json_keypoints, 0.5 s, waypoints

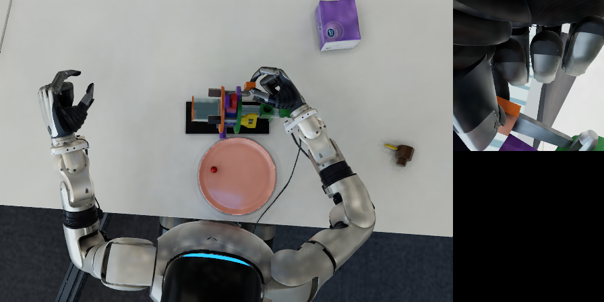R 362 -33 186, -13 99 -9, -99 -13 -2, 10, tips -9 -86 121, -11 -109 121, -1 -82 78, 13 -84 74, 29 -88 66. L 305 279 265, 80 -60 3, 49 67 56, 23, tips 21 72 133, 19 108 131, 20 80 83, 32 82 74, 44 86 63. Camera 132 -11 899, 12 2 -99, 13 -99 0
{"right": {"points": [377.9, -151.9, 197.6, 377.3, -31.5, 186.6, 347.4, -35.5, 186.0], "thumb": [-9.1, -86.0, 121.2], "index": [-11.2, -108.5, 121.1], "middle": [-1.3, -82.3, 77.9], "ring": [13.1, -84.4, 73.6], "little": [28.5, -88.4, 66.3]}, "left": {"points": [209.5, 351.4, 262.3, 315.7, 293.4, 277.7, 294.6, 264.5, 253.2], "thumb": [20.9, 72.0, 132.7], "index": [19.0, 107.9, 131.3], "middle": [19.5, 80.1, 82.6], "ring": [32.1, 82.4, 74.2], "little": [44.3, 85.8, 63.2]}}

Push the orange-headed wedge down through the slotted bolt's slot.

{"right": {"points": [381.7, -150.6, 195.0, 372.8, -31.2, 181.8, 353.0, -34.4, 181.5], "index": [-11.2, -108.4, 121.1], "ring": [13.1, -84.4, 73.4]}, "left": {"points": [209.5, 351.2, 262.4, 316.3, 294.1, 278.6, 293.8, 263.3, 252.6], "index": [19.0, 107.4, 131.1], "middle": [19.5, 80.1, 82.5]}}
